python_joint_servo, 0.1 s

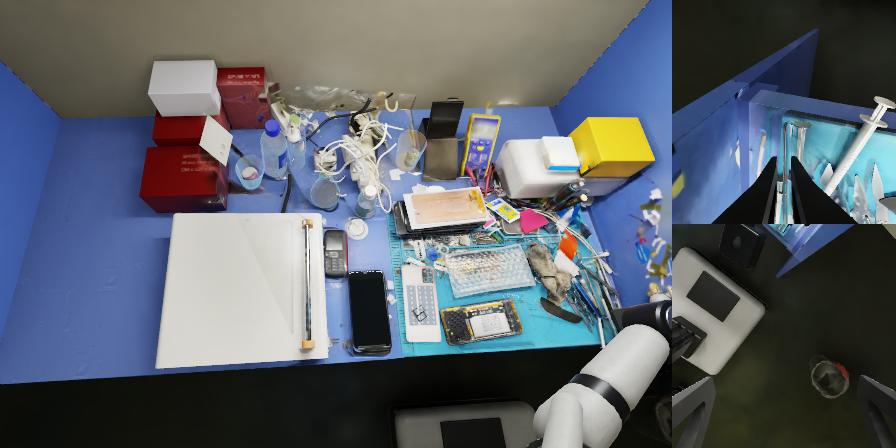R joints -95 89 -100 -141 83 56 11, 233 -206 251, 22 7 -97, 64 -77 9, 89. L joints -31 11 -60 -86 -61 -27 -68, 384 -123 26, 3 -24 -97, -9 97 -24, 9. Camera 342 473 736, 37 -5 -93, -5 -100 3
right.servo_j([-1.653, 1.553, -1.744, -2.461, 1.449, 0.982, 0.194])
right.gripper.move(0.089)
left.servo_j([-0.539, 0.198, -1.048, -1.500, -1.072, -0.463, -1.179])
left.gripper.move(0.009)

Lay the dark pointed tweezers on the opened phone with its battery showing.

left.servo_j([-0.533, 0.189, -1.048, -1.483, -1.084, -0.465, -1.169])
